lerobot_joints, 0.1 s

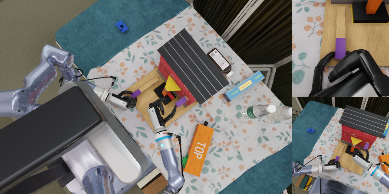R joints 10 -110 68 -96 120 38 -4, 402 -47 191, 90 4 -43, -16 96 -25, 44, tips -36 62 130, -37 127 137, -33 84 80, -50 84 71, -68 90 65. L joints -43 -109 30 -64 93 83 95, 311 102 20, 65 -2 -76, -3 -100 0, 23, tips 46 68 128, 50 115 135, 39 83 80, 54 85 69, 70 91 59. Camera 247 -77 1108, 10 12 -99, 78 -62 0
{"right_j1.pos": 9.6, "right_j2.pos": -109.8, "right_j3.pos": 68.1, "right_j4.pos": -95.7, "right_j5.pos": 120.3, "right_j6.pos": 38.0, "right_j7.pos": -4.1, "right_grip.pos": 44, "right_thumb_x.pos": -36.2, "right_thumb_y.pos": 62.1, "right_thumb_z.pos": 129.8, "right_index_x.pos": -36.7, "right_index_y.pos": 126.6, "right_index_z.pos": 136.8, "right_middle_x.pos": -33.2, "right_middle_y.pos": 84.0, "right_middle_z.pos": 79.7, "right_ring_x.pos": -49.8, "right_ring_y.pos": 84.2, "right_ring_z.pos": 71.3, "right_little_x.pos": -67.7, "right_little_y.pos": 89.8, "right_little_z.pos": 64.7, "left_j1.pos": -43.1, "left_j2.pos": -109.0, "left_j3.pos": 30.5, "left_j4.pos": -63.8, "left_j5.pos": 93.1, "left_j6.pos": 83.1, "left_j7.pos": 94.8, "left_grip.pos": 23, "left_thumb_x.pos": 46.1, "left_thumb_y.pos": 68.1, "left_thumb_z.pos": 128.5, "left_index_x.pos": 50.0, "left_index_y.pos": 114.9, "left_index_z.pos": 134.6, "left_middle_x.pos": 39.4, "left_middle_y.pos": 83.3, "left_middle_z.pos": 79.8, "left_ring_x.pos": 54.0, "left_ring_y.pos": 84.8, "left_ring_z.pos": 68.6, "left_little_x.pos": 69.9, "left_little_y.pos": 91.3, "left_little_z.pos": 59.0}

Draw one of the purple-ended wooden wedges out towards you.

{"right_j1.pos": 6.8, "right_j2.pos": -109.4, "right_j3.pos": 65.7, "right_j4.pos": -98.4, "right_j5.pos": 121.0, "right_j6.pos": 33.7, "right_j7.pos": 2.9, "right_grip.pos": 42, "right_thumb_x.pos": -36.2, "right_thumb_y.pos": 62.1, "right_thumb_z.pos": 129.8, "right_index_x.pos": -36.7, "right_index_y.pos": 126.6, "right_index_z.pos": 136.8, "right_middle_x.pos": -33.2, "right_middle_y.pos": 84.0, "right_middle_z.pos": 79.6, "right_ring_x.pos": -49.8, "right_ring_y.pos": 84.2, "right_ring_z.pos": 71.3, "right_little_x.pos": -67.7, "right_little_y.pos": 89.8, "right_little_z.pos": 64.7, "left_j1.pos": -42.8, "left_j2.pos": -108.9, "left_j3.pos": 30.0, "left_j4.pos": -63.8, "left_j5.pos": 93.7, "left_j6.pos": 82.7, "left_j7.pos": 94.8, "left_grip.pos": 0, "left_thumb_x.pos": 46.1, "left_thumb_y.pos": 68.0, "left_thumb_z.pos": 128.5, "left_index_x.pos": 49.9, "left_index_y.pos": 114.6, "left_index_z.pos": 134.5, "left_middle_x.pos": 39.4, "left_middle_y.pos": 83.3, "left_middle_z.pos": 79.8, "left_ring_x.pos": 54.0, "left_ring_y.pos": 84.7, "left_ring_z.pos": 68.6, "left_little_x.pos": 70.0, "left_little_y.pos": 91.3, "left_little_z.pos": 59.1}
